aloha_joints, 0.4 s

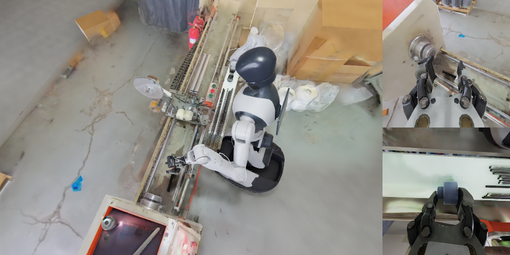R joints -137 41 74 -91 -151 11 -19, 287 -516 128, 0 0 -100, -22 98 0, 46. L joints 103 -52 -142 -126 56 19 -71, 338 631 460, 66 58 -48, 62 -78 -9, 52. Camera 78 818 1655, 19 -39 -90, -90 -44 0
[1.799, -0.906, -2.485, -2.201, 0.976, 0.334, -1.247, 0.43, -2.391, 0.724, 1.299, -1.590, -2.636, 0.197, -0.330, 0.38]

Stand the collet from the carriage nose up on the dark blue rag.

[1.894, -0.956, -2.280, -2.320, 0.963, 0.366, -1.139, 0.49, -2.391, 0.724, 1.299, -1.590, -2.636, 0.197, -0.330, 0.00]
